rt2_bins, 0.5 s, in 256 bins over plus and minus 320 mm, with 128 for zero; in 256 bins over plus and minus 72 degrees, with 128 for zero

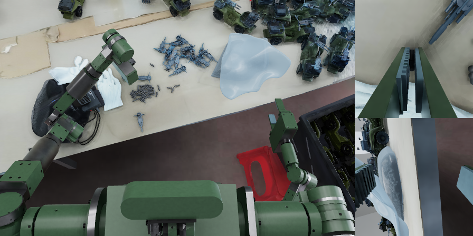R 400 -399 15, 93 0 -37, -37 3 -93, 86. L 545 183 15, 0 0 -100, -79 -61 1, 6. Camera 20 -3 1099, 31 -2 -95, -2 -100 1

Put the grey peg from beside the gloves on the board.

0 128 128 128 128 128 128 0 133 130 139 128 129 122 255
